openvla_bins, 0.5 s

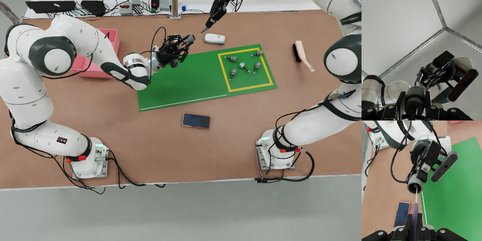R 123 -417 759, -48 61 63, -5 -74 67, 10. L 40 -369 807, 81 -34 -47, -46 -87 -17, 30. Camera 1018, 1 -31 -95

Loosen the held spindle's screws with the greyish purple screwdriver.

125 129 130 129 127 128 1 128 128 128 126 129 129 1
